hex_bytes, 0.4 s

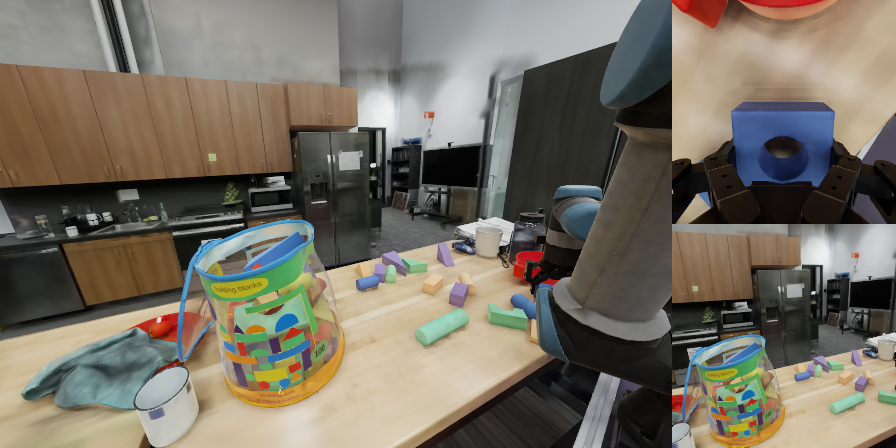R 584 392 523, 1 100 0, 85 0 -52, 69. Camera 431, -2 27 96, 100 7 0

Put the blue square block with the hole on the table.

69252C63480F7F4770A7D
